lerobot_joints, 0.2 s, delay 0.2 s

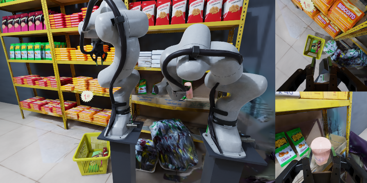R joints -37 -59 102 -152 -34 132 138, 388 -146 751, 71 -70 -7, -70 -71 -8, 55. L joints 33 -53 13 -149 8 114 4, 241 569 944, 25 17 -95, 62 -79 3, 38. Camera -731 19 1032, 93 22 -29, 23 -97 -1
{"right_j1.pos": -36.9, "right_j2.pos": -58.8, "right_j3.pos": 102.4, "right_j4.pos": -151.6, "right_j5.pos": -33.8, "right_j6.pos": 132.0, "right_j7.pos": 138.2, "right_grip.pos": 60, "left_j1.pos": 33.2, "left_j2.pos": -52.8, "left_j3.pos": 12.6, "left_j4.pos": -148.8, "left_j5.pos": 7.9, "left_j6.pos": 114.0, "left_j7.pos": 4.5, "left_grip.pos": 42}

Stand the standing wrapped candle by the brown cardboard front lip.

{"right_j1.pos": -38.8, "right_j2.pos": -60.4, "right_j3.pos": 101.3, "right_j4.pos": -154.4, "right_j5.pos": -35.8, "right_j6.pos": 137.0, "right_j7.pos": 139.2, "right_grip.pos": 49, "left_j1.pos": 33.2, "left_j2.pos": -52.8, "left_j3.pos": 12.6, "left_j4.pos": -148.8, "left_j5.pos": 7.9, "left_j6.pos": 114.0, "left_j7.pos": 4.5, "left_grip.pos": 42}
